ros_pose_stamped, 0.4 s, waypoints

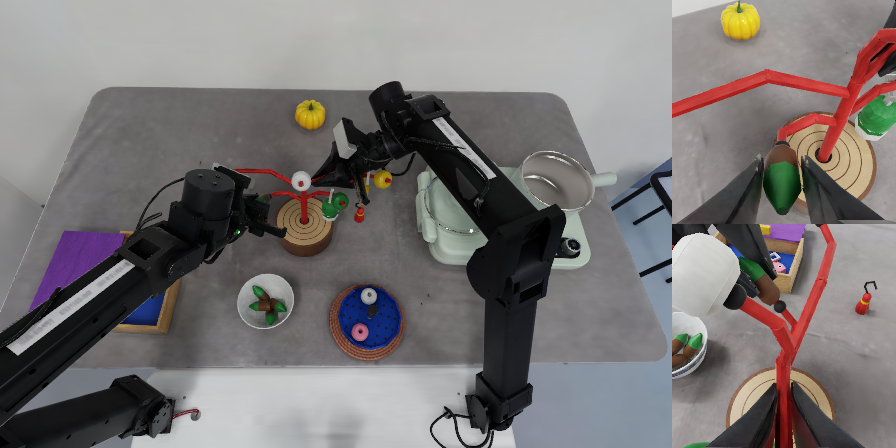R 390 11 203, -16 81 -56, 98 19 0, 8. L 344 118 199, 72 -33 -61, -42 -91 0, 20. Camera 0 6 770, 46 -4 -89, -1 -100 4
right_pose: {position: {x: 0.3897, y: 0.0111, z: 0.2026}, orientation: {x: -0.563, y: -0.680, z: -0.299, w: 0.362}}
right_gripper: {position: 0.0077}
left_pose: {position: {x: 0.3444, y: 0.1183, z: 0.1988}, orientation: {x: 0.877, y: -0.190, z: 0.430, w: 0.095}}
left_gripper: {position: 0.0198}

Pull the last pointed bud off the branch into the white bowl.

right_pose: {position: {x: 0.3907, y: 0.0085, z: 0.1869}, orientation: {x: -0.576, y: -0.684, z: -0.280, w: 0.348}}
right_gripper: {position: 0.0000}
left_pose: {position: {x: 0.3149, y: 0.1311, z: 0.2216}, orientation: {x: 0.878, y: -0.189, z: 0.429, w: 0.095}}
left_gripper: {position: 0.0129}
